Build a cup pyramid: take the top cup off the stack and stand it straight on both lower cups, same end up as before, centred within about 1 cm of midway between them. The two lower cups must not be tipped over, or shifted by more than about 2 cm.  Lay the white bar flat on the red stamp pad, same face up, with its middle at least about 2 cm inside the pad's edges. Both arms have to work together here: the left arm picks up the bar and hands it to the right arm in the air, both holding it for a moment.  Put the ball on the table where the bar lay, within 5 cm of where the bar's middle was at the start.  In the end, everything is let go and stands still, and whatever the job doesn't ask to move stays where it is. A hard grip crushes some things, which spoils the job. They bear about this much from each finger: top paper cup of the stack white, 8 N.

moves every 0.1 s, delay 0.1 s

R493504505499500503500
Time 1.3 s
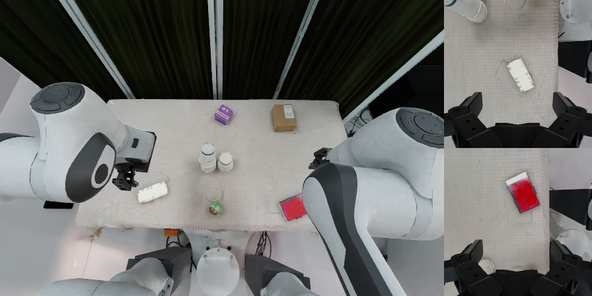C567 R565639287500600501491501400085e557557169 L441642298499600499490499400085e432557180

R485508510499500506500
R468517522497501513500
R457523530496501518500
R450527536495501522500
R450526537495501522500
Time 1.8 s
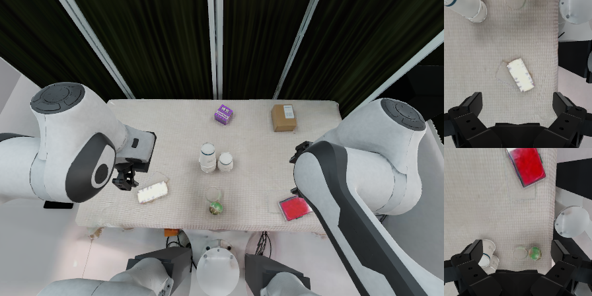C567 R548648298476597496490494401085e560552186 L441642298499600499490499400085e432557180

R449525536495501522500
R448524536495501521500
R449526536495501522500
R449526536495501522500
R450525536496501522500
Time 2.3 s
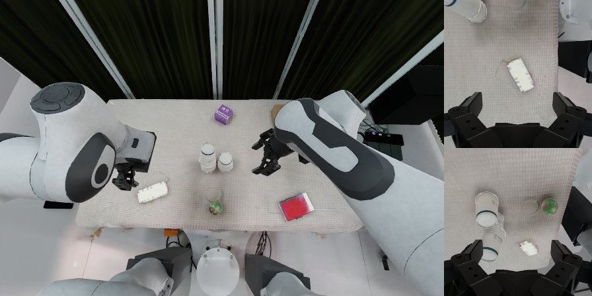C567 R522661315440580489493481402085e560551219 L441642298499600499490499400085e432557180

R449524537496501522500
R450523536496501521500
R452524535495501521500
R465518526497501515500
R478511518498501510500
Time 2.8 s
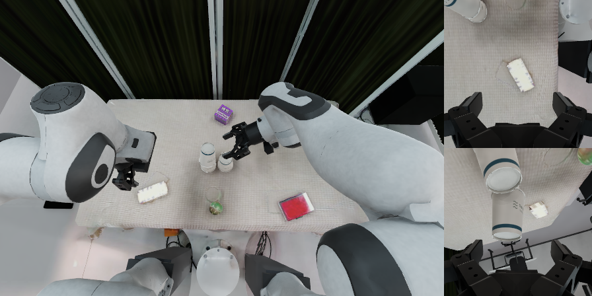C567 R499673330418555485499472404085e554560246 L441642298499600499490499400085e432557180

R493501507499500504500
R497498502
hold
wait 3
R493504499
R486508498501500500500
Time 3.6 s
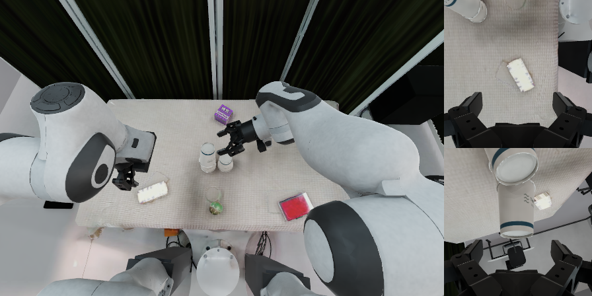C567 R495675333415550485500471404085e553565253 L441642298499600499490499400085e432557180

R473515497501501499489
R465520496501501499489
R468518496501500499490
R476514498
R486509500
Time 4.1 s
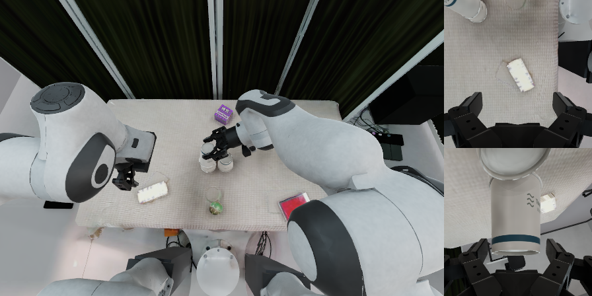C567 R481683331415551485500472404072e548567256 L441642298499600499490499400085e432557180

R488508499
R492506499500501500478
R496502501500501500478
R500499501501501500481
R500499501501500500490
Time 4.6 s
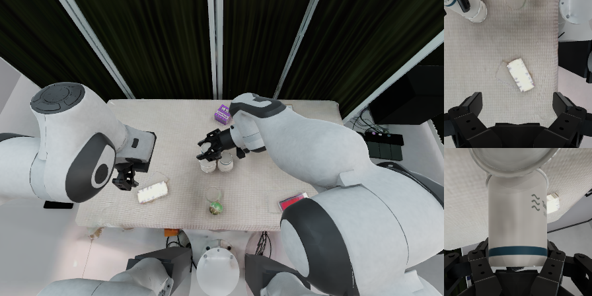C567 R477685331415551485500472404055e547569257 L441642298499600499490499400085e432557180

hold
R500498500
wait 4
R500493497503500499500
R499487495507500498500
R498478492513501497500
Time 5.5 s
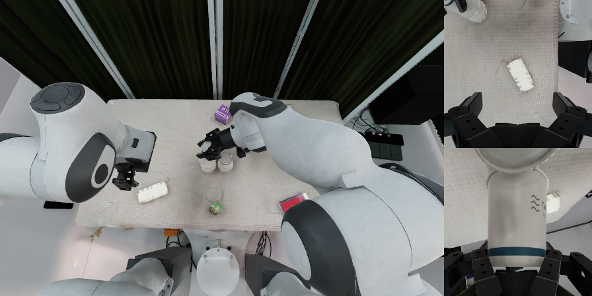C567 R478682330416553488500477403049e547566253 L441642298499600499490499400085e432557180

R497473491516501497500
R510483491514501497500
R523494494511501498500
R526505498506501499500
R520505499504500500500
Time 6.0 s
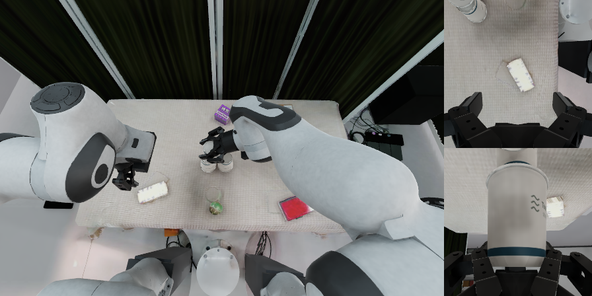C567 R484675327418558501498499400049e549558242 L441642298499600499490499400085e432557180

R506501499
hold
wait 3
R500503500
R499506500
R499509501
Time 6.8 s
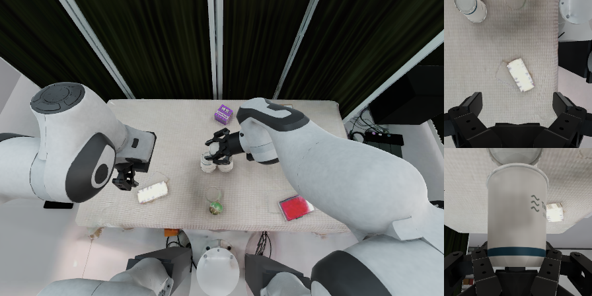C567 R486676327418558501499501400049e550558242 L441642298499600499490499400085e432557180

R499509502
R499505502
R499502502
R499502501
R500502501
R500502501
R500502501
R500501501
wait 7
R500502500500500500536 L500509500500498502500
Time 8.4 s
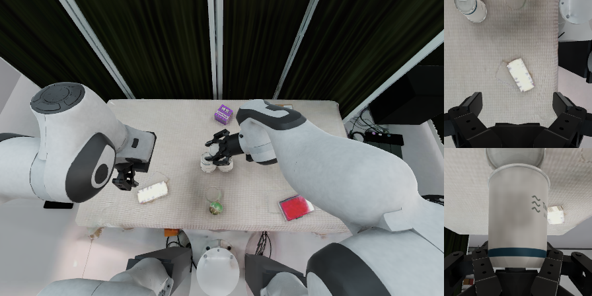C567 R486678327418558501499501400049e550559243 L441642298499600499490499400085e433556181

R500502500500500500536 L500518500500496504500
R499501500500500500533 L499540501499492508500
R499500500500500500524 L499554503499489511500
R505491500500501499516 L498564504498487513500
R510482500500501497507 L499564504499487513500
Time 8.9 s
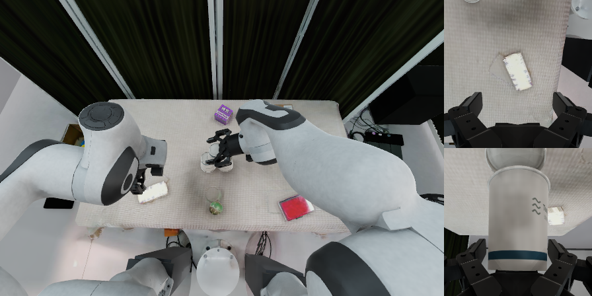C567 R486679327419558501499501400081e550558242 L440659297487599497504497400085e436553190

R523461494499502493500 L498562504499487513500
R531446488499504491500 L499563504499486513500
R527456462498506483500 L499562504499487513500
R518475439497507477500 L499559506499488513500
R508489426497507474500 L499542505499491509500
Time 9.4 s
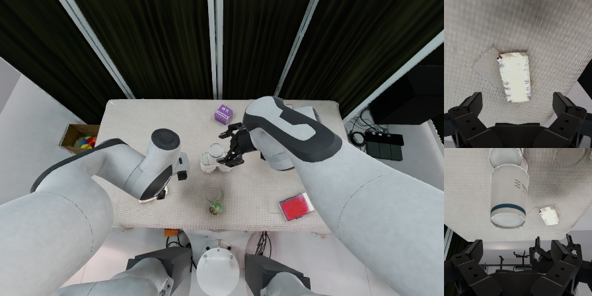C567 R497662319431572505492500400085e556551220 L440691297466593488528498404085e442549222

R509486432498508476500 L499527505500494506500
R512488452498506483500 L499508503501498503500
R510493468498504488500 L499502500
R504498487498502495500
R503499496
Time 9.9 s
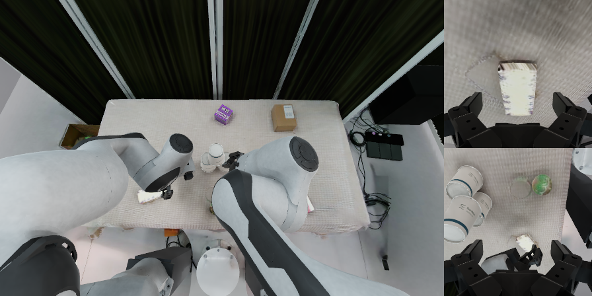C567 R500657294458590508482501402085e560550188 L440701299460591486535500406085e439552239

hold
hold
hold
hold
hold
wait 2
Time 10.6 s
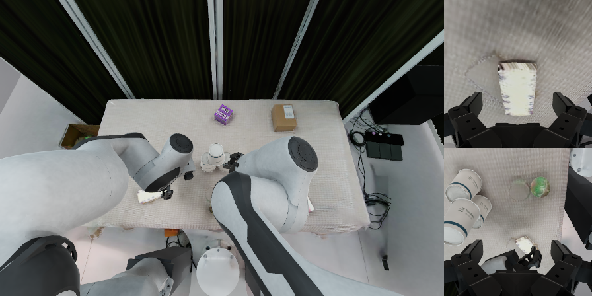C567 R501657293459591508482500402085e560550187 L440701299460591485535500406085e439552240

hold
hold
L498507500
L497513499500499500500
L495523498
L494528499500498499500
